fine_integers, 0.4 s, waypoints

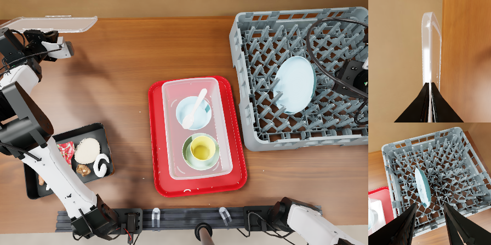R 320 -346 319, 61 -17 -77, -28 -96 0, 42. L 611 463 113, 91 -21 -36, -37 0 -93, 5. Camera 65 29 789, 30 -1 -95, -2 -100 0
31951,-34641,31859,28447,-4034,10202,4205,61083,46323,11264,-14073,16248,-11954,545

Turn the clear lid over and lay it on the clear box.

31949,-34647,31846,28454,-4059,10188,4220,62098,45133,13650,-14215,16796,-11303,0
